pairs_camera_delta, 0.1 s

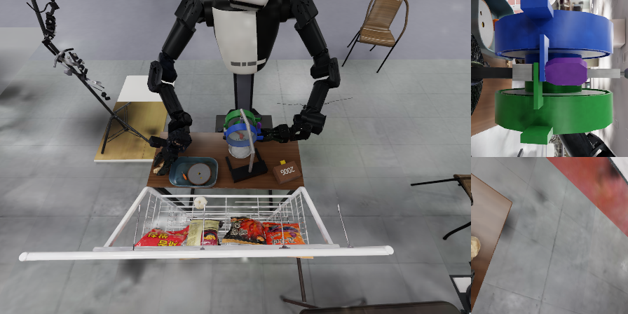R -425 73 986, -66 65 37, -43 -73 52, 61. L 102 -105 932, -100 8 2, -7 -89 46, 11. Camera 953, 0 -46 -89

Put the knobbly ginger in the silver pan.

R: position x=-6 y=+6 z=+6 rotation rx=+0.5 ry=+0.0 rz=+0.0 grip=-40 | L: position x=+0 y=+0 z=+0 rotation rx=+0.0 ry=-0.1 rz=-0.1 grip=-11
